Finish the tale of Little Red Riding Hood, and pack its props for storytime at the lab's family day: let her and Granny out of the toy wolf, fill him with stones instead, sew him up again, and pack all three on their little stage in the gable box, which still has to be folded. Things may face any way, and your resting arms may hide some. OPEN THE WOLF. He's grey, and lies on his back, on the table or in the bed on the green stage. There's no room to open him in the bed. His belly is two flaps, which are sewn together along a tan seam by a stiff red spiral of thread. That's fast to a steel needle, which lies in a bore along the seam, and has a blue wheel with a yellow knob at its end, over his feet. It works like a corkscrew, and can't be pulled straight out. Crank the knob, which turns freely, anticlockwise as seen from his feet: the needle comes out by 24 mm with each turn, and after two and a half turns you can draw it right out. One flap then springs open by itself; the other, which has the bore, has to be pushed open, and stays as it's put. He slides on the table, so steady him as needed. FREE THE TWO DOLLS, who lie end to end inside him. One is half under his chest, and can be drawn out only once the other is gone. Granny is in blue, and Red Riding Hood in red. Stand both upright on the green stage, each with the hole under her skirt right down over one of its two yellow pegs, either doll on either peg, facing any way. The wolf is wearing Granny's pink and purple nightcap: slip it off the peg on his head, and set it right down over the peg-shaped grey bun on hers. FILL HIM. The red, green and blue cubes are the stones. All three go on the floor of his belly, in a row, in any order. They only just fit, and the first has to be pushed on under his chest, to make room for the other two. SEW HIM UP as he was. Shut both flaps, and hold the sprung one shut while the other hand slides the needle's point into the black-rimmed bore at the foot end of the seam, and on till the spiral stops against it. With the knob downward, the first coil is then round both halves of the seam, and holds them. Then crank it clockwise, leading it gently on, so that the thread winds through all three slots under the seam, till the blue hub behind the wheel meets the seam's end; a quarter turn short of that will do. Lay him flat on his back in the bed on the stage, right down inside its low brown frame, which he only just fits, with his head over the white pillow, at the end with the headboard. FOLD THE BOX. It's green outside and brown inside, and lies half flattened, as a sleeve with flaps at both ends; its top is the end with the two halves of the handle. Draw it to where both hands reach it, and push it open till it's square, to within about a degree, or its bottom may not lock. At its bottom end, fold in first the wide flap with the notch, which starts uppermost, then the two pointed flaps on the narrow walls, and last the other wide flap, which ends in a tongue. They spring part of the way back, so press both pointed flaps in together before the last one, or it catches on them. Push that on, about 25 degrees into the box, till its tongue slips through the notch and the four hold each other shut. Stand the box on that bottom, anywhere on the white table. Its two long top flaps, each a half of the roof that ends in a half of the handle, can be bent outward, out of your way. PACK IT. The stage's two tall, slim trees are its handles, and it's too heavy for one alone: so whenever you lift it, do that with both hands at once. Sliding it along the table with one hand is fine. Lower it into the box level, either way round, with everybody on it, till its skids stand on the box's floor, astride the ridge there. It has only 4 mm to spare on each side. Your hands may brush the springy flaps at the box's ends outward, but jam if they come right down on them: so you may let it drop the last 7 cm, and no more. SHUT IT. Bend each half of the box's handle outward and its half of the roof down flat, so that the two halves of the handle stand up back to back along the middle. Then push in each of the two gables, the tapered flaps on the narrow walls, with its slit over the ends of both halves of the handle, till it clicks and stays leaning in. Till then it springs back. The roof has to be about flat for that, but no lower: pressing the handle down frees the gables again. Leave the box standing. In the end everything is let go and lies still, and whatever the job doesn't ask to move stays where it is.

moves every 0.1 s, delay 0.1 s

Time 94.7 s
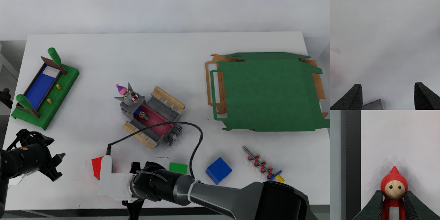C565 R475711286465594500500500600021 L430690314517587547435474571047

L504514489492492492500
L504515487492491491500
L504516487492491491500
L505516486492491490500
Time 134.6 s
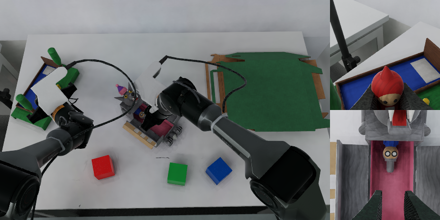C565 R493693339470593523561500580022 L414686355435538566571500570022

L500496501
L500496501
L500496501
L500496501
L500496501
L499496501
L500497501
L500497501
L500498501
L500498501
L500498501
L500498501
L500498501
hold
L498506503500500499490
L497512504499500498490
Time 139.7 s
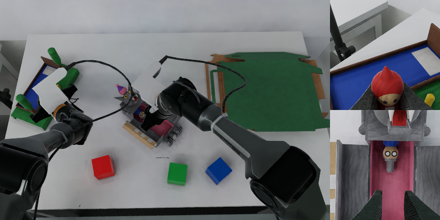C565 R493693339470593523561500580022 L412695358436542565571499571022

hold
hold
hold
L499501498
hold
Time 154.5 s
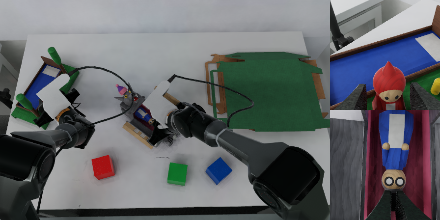C565 R495709337461587529560500580008 L412702358436542565571499571040

R511502492
R511502492
R509503494
R507505495
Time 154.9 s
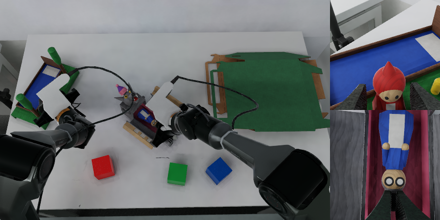C565 R497708336460587529560501580008 L412702358436542565571499571040

R506506495
R506506495
R506506495
R506506495
R506506496
R504505496
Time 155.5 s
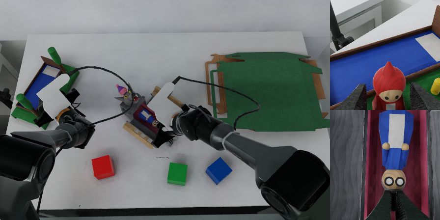C565 R498708335460587529560501580008 L412702358436542565571499571040

R502503498
R501502499
R501502498
R501502498
R501502498
R501502499
R501502499
R501502499
R501502499
R501502499
R501502499
R501502499
R501502499
R501502499
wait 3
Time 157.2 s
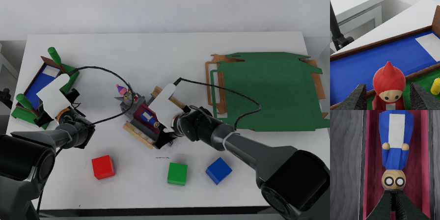C565 R499709334461588529561501580008 L412702358436542565571499571040

R500489499 L508495493
R500477499 L515490486499501500500
R502464498 L521489486498504500500
R503455498 L522493489496507500500
R503464500 L515498493496506500500
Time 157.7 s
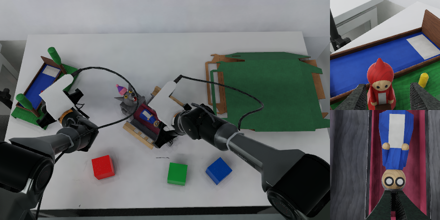C565 R499702333461588528560502580008 L417698356438541567573498569040

R502466496500502500492 L515502500495509500505
R500464491500504500492 L517505505494512499505
R498459488500506500492 L521505509493516499500
R489466480501509499492 L523505511493518500500
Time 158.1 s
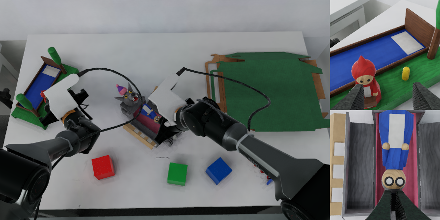C565 R500691331461587529562502578008 L422696357445543571579499561044

R483476472501512498492 L523504511493519501500
R481484471501514498492 L519504510493517501500
R481495471501515498492 L517503508493516501500
R481503472501516498492 L516503507493516501500
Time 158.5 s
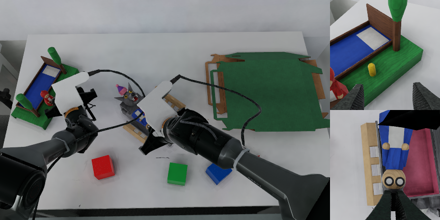C565 R494684322466588533571501570008 L429696360459548578589502545044

R481509473502516498492 L516502507493516501500
R483518475502515498492 L515501506493516502500
R485527479502514497492 L514500505494516502500
R488532480501513497492 L514499505494516502500
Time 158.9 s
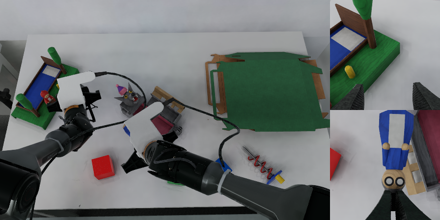C565 R487686311471588538582502558008 L434696362472552581596507529044

R495525489502509496492 L510500504495511501500
R497527492502506497492 L507500502494512502500
R496532494502505497492 L505498501493514503500
R495531495502504497492 L504498501494513503500
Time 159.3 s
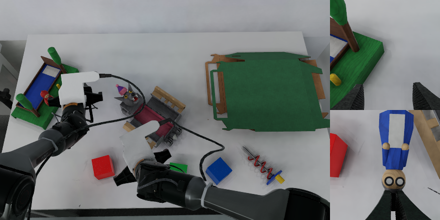C565 R483695305476589540588502548008 L436696363482556581598511514044

R496529497502503498492 L503496500493515504500
R498526500503501498492 L501495498492517506500
R499526502503500499492 L496494494491517508500
R499526502 L492495491490517511500
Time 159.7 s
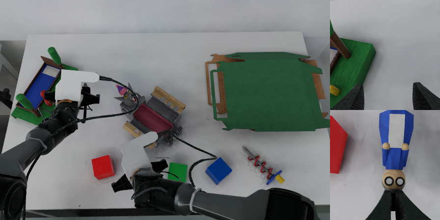C565 R482705302477589539589504544008 L437694363493560579598518495044

R500517503502499498492 L492498486488517511500
R502509503503499497492 L494501483486518510500
R503503504503499497492 L496499482487518510500
R504502504503499497492 L497497483489518510500
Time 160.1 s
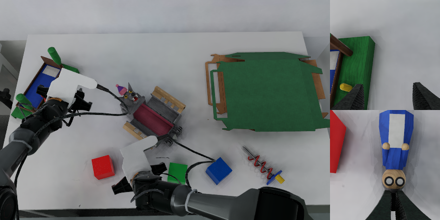C565 R481709302476589539590505544008 L434693359500569573591530472044

R504502504503499496492 L496497482489517511500
R504502504503499496492 L495499480488516511500
R504502505503499496492 L494502476486516512500
R504502505503499496492 L494504474485515512500
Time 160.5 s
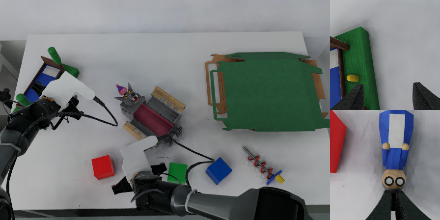C565 R481710301476589539590505544008 L431691353503576565577540451044

R504502504503499496492 L494505472484514512500
R504502505503499496492 L493507470483513512500
R504502505503499496492 L491509469482512512500
R504502505503499496492 L490510467481512512500
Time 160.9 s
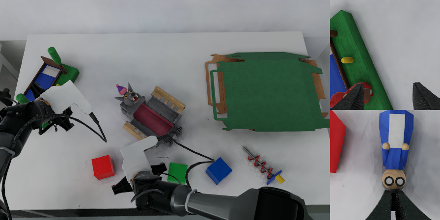C565 R481710301476589539590505544008 L428691346499584554559544432044

R504501504503499497492 L488511465480511512500
R504501504503499497492 L487511463479510512500
R504501504503499497492 L486512461479509512500
R504501504503499497492 L485512459478509512500
